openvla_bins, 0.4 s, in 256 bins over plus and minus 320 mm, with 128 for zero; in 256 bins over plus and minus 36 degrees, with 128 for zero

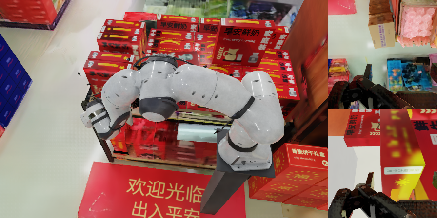R -74 -96 1179, 85 -44 30, 0 56 83, 88. L -114 417 408, -45 46 76, -13 81 -57, 88. Camera 1136, 0 -56 -83

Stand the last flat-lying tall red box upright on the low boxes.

133 125 130 128 128 128 254 128 128 128 128 128 128 255
